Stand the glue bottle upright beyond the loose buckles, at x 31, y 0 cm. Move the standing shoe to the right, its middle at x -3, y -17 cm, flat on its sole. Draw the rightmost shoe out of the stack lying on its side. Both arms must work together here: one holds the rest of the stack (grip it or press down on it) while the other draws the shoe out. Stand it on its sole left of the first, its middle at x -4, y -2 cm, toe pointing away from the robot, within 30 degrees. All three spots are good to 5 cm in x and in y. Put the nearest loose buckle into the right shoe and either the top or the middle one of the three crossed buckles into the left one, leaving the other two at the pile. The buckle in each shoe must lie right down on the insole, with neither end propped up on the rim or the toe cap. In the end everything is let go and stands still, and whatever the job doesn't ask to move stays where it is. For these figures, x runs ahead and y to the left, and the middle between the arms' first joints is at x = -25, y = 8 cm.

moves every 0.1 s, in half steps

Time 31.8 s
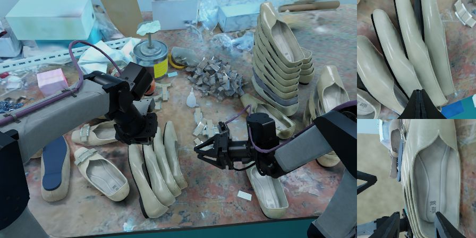C550 R515653351406532516532595501033 L482641351528595513596473491000

R494494501
R498496502
R498496502
hold
hold
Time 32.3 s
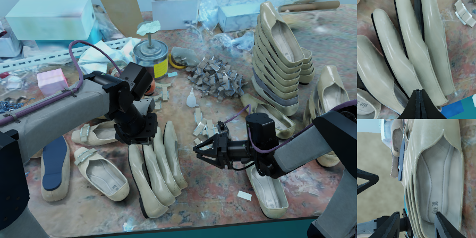C550 R515653351406531516531595502033 L482641351528595513596473491000

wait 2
R482504504 L506514502
R463508507502498502500 L514530505
R443510513 L523552510
R436504523504504502500 L529562516
R452494526506508504500 L524550520
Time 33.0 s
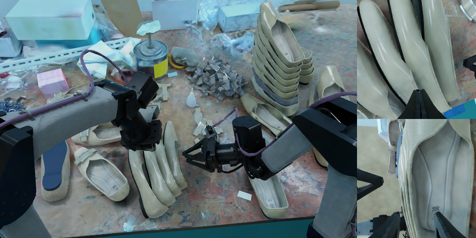C550 R506656349406531511531595503033 L484649350527596510596474490000

R459492529506508504500 L518536522506498499500
R465496529504510502500 L514524523508498497500
R472498526504508502500 L510520519506498499500
R474498522504508500500 L507522515
R478498522504508500500 L505522512
